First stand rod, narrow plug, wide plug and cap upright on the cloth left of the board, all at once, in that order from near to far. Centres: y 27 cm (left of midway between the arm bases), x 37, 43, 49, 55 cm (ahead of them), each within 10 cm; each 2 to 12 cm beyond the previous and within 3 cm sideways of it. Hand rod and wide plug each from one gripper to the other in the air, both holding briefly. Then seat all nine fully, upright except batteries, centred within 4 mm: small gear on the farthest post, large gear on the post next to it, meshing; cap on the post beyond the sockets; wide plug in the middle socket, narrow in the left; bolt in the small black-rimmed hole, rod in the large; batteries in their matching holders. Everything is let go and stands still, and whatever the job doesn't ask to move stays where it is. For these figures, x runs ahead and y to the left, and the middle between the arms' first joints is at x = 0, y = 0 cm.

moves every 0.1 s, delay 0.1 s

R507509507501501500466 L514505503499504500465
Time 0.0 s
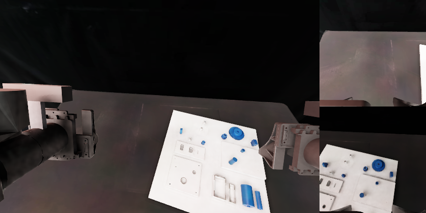C551 R579589286502571571600498499073 L453585291501566575600501498073

R514518514502502500466 L527509506497508500465
R520527521503502500478 L538514509497510500477
R523536523501502500500 L544518511495511500500
R521537524500500501507 L540518510496509500507
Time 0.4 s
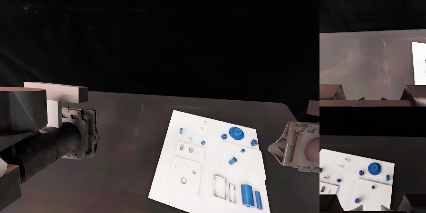C551 R584591290505568573600498495037 L461587292508567574599501489035

R520536526501499501500 L539517511496507500500
R520534527503499500500 L539515512497506500500
R520535527503499500500 L541514513498506500500
R514528520 L529511510499503500500
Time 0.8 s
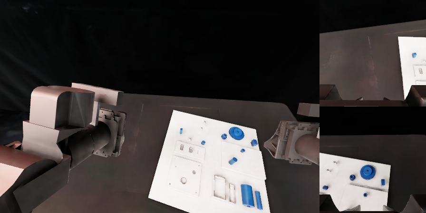C551 R591601297506568573600499493040 L475592295516570569597501477037

R515528519502499500500 L529512509498503500500
R516530520503499500500 L531512510498503501500
R520537522503500500500 L540515512498505501500
R516534516 L531514509498503500500
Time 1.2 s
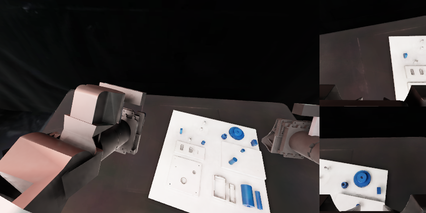C551 R596607303507565576600499492040 L485595298520571567596501471037

R512532512 L530515509497503500500
R509528512502499500500 L531514510498503501500
R510531512 L539515512498504501500
R508530507 L532514507498504501500
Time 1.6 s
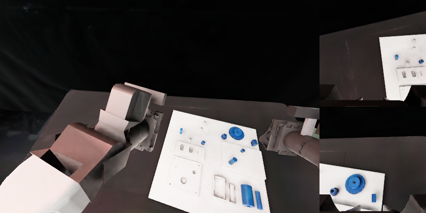C551 R600614308508563577600499491040 L495598301523572565594501465037

R505530502 L531516506497504501500
R502528500 L532516508497503501500
R500529499 L539517511497505501500
R500528497 L532517506497504501500
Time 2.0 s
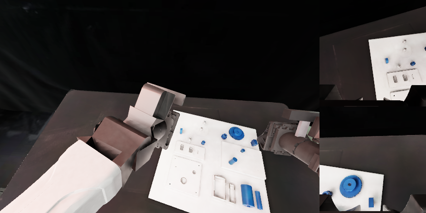C551 R602619310508562578600499490040 L506601304527573562592501460037

R500523496 L532519504496504501500
R500517497 L532519505496505502500
R500514497 L541519508496506502500
R500515496 L531520503496505502500
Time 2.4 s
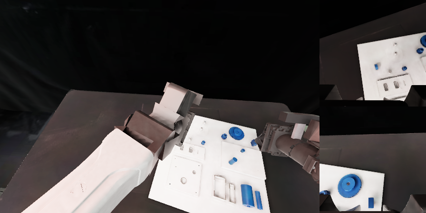C551 R602622310508562578600499490040 L517604307531574560589500454037

R500516495497500501500 L529523500495506503500
R500515495497500501500 L530525500494506504500
R500511496 L538525505494508504500
R500504498 L530523499494507504500
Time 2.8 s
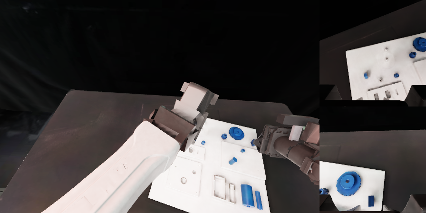C551 R602625309508564577600499491040 L528607311534574558586500450037

L528527495493509505500
R500498501 L528529495492510506500
L534529500493512506500
L527529496493510506500
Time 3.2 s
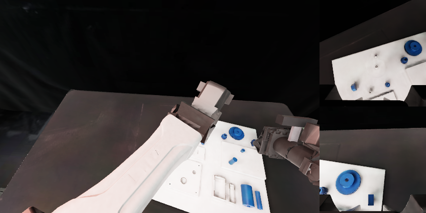C551 R602626309507564577600500491040 L539609314537575555582500443037

L519534491492509506500
L512536489492507506500
L511535493494506506500
L511534494494506505500
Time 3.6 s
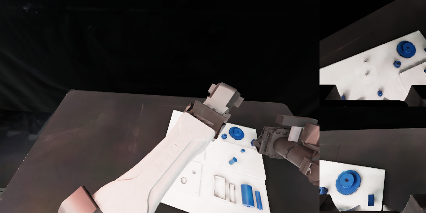C551 R602626309507564577600499491040 L546614315540577550578500438037

L508529492495505505500
L504526491495504504500
L501525491496503504500
L500526492496503503500
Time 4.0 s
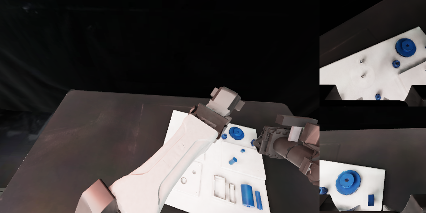C551 R602626309507564577600499491040 L549618315540578548577500436037

L500529492496503503500
L500531492496502504500
L501528493496502503500
L501526495497502503500
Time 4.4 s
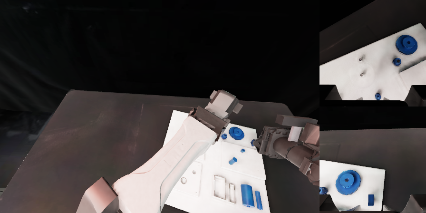C551 R602626309507564577600500491040 L548621315540578548576500435037

L501526494497502503500
L500526493496502503500
L499525492496502504500
L500524492496502504500
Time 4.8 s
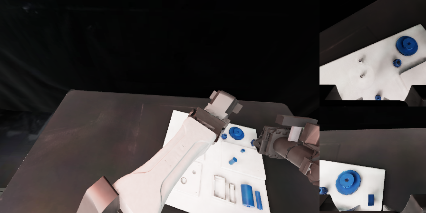C551 R602626309507564577600500491040 L549622315540578548576500435037

L500523492496502504500
L499523492496502504500
L499522493496502503500
L499517494496501503500
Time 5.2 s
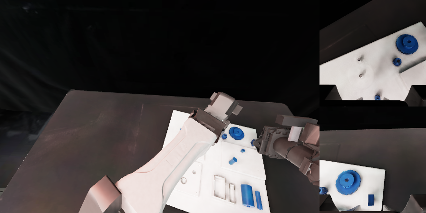C551 R602626309507564577600500491040 L549624314540579547576501435037

L500509497
hold
L501494500
L501492500
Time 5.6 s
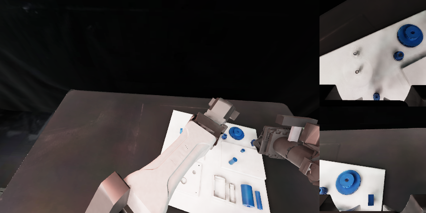C551 R602626309507564577600500491040 L548629313538581544575500434037

L500492501
L500492501
L501493501
L500495501
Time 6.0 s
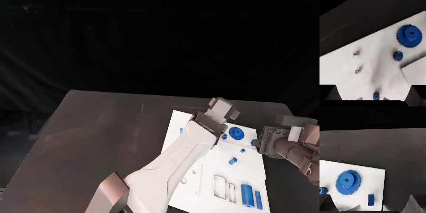C551 R602626309507564577600500491040 L549629313538581544575500434037

L500496501
L500497500
L500497501
R500503502 L502502499
R499506503500499501500 L504506498
R499508504 L506509497
R499508504 L505509497
R499511506 L503512499
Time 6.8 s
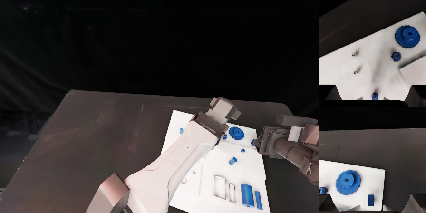C551 R602626309508563577600499491040 L550628313539581544575500433037

R499514507 L501515500
R499516507 L500515501
R499516507 L500517501
R499515507 L500518501
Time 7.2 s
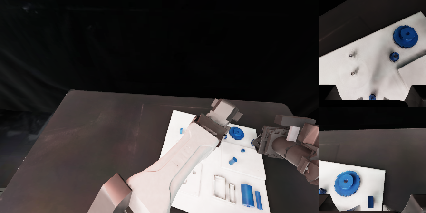C551 R602627310508563577600499491040 L550629312539581544574500433037

R500513507 L499519501
R500512507 L499519501
R500510506 L499518501
R499509505 L499517500
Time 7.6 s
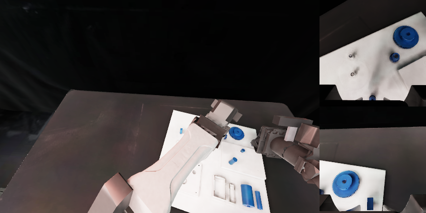C551 R602629311508564577600499491040 L551630313540580545574500433037

R499508505 L498517500
R499508504 L498518500
R499508504 L498518499
R499507503 L498516499
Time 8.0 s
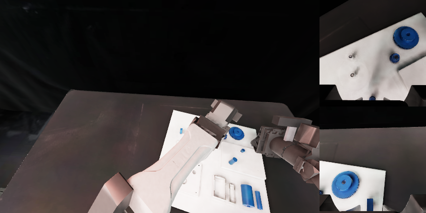C551 R602630311508564577600499491040 L551630313540580545574500433037

R499503503 L499513499
R499499503 L499508500
R500497503 L500502501
R500497502 L500498501
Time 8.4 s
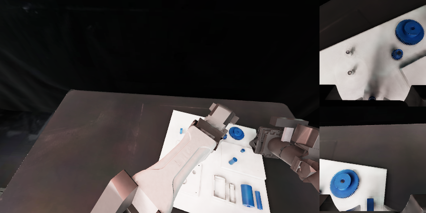C551 R602632311507564576600500491040 L550635312539581543575500434037

R500498502 L500497501
R500498501 L500498501
R500498501 L500498501
R500498501 L500498500
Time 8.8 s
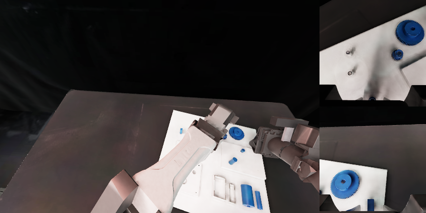C551 R602631312506564577600500491040 L551635312539581544575500434037

R500498501 L500498500
R501498501
R500498501
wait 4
R500500500500500500460 L500498500500500500463
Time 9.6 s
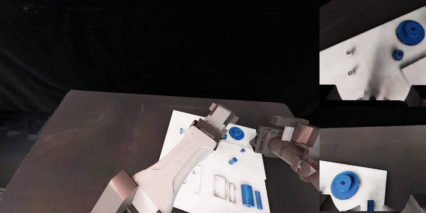C551 R602631312507564577600500491040 L550635312539581544575500434037

R500500500500500500460 L500498500500500500463
R500500500500500500473 L500498500500500500476
R500500500500500499491 L500498500500500500490
R500501499499500499492 L500498500500500500490
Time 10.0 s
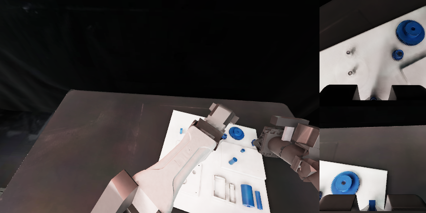C551 R602631312506564577600501491009 L550635312539581544575500434011

R501500499499500499491 L500498500500500500490
hold
hold
hold
R500502498
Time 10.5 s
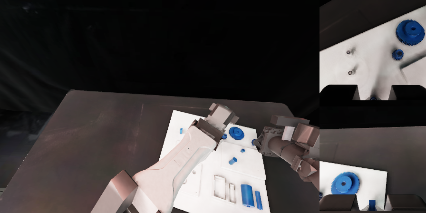C551 R602631312506563577600500491009 L550634312539581544575500434011

R500502499
R500501499
hold
hold
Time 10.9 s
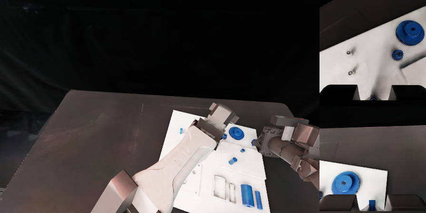C551 R602631312506564577600501492009 L550634312539581544575500434011

R500486499 L500485500
R500470500 L500471500
R498466499501494500491 L490462503500499499490
R495465498502488499491 L480460504500497499490
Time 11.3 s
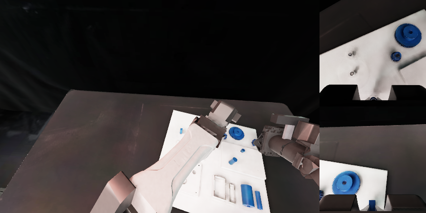C551 R602629312506565575600500492009 L551630313539581544575500434011

R494475496502487500491 L473470501498496501490
R490485493500484501491 L463474505498496501490
R489490491499483501491 L456476510500495500490
R489489491500482501491 L450478513501495499490
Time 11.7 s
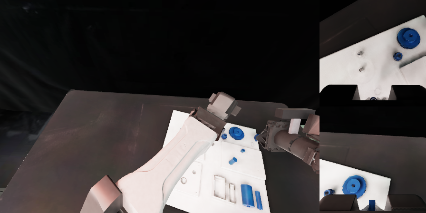C551 R599622313497565576600499504009 L545623313537582544577500436011

R491487494502486501491 L462484509501497499490
R490485495503485501491 L465487509501498498490
R488484495503484500491 L466490509502500498490
R487482495503482500491 L460491509501500499490
